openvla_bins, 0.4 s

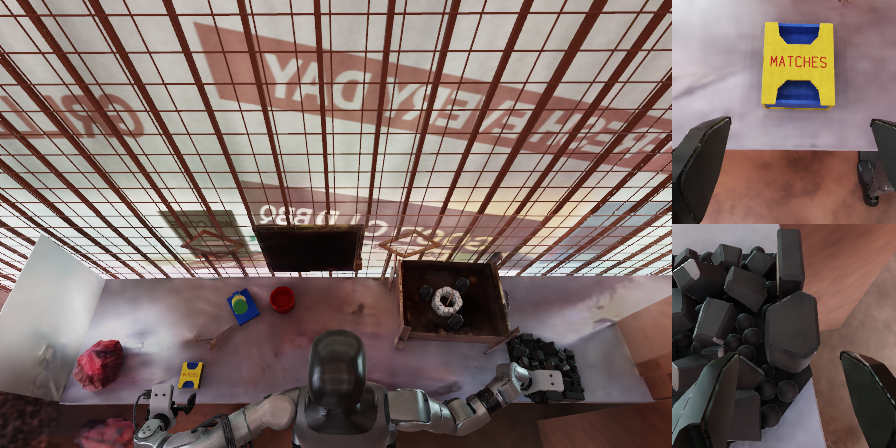R 590 470 1017, 79 43 45, -15 83 -53, 55. L -449 492 1025, 2 -16 99, 100 0 -2, 81. Camera 1191, -2 -54 -84

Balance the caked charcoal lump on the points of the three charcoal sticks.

139 135 135 129 130 130 174 128 128 128 128 128 128 254
